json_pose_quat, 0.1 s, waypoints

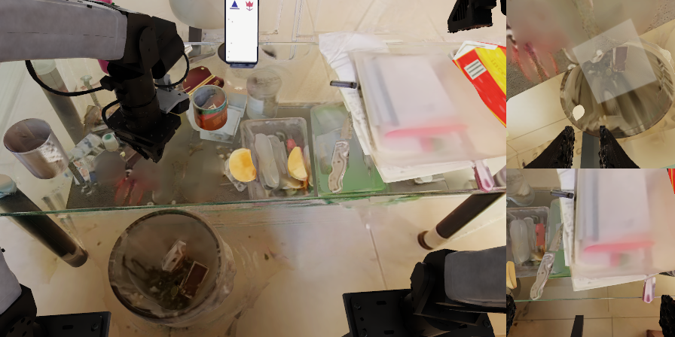R 275 -331 307, 48 -3 -88, -3 -100 1, 94. L 301 126 25, -6 2 -100, -47 -88 1, 19. Camera -82 0 558, 54 -8 -84, -8 -100 5
{"right": {"position": [0.275, -0.331, 0.307], "rotation": [0.009, 0.969, -0.015, 0.247], "gripper": 0.094}, "left": {"position": [0.301, 0.126, 0.025], "rotation": [0.002, -0.969, 0.243, 0.030], "gripper": 0.019}}

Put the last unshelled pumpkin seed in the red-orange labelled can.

{"left": {"position": [0.312, 0.129, 0.019], "rotation": [0.001, -0.980, 0.201, 0.003]}}
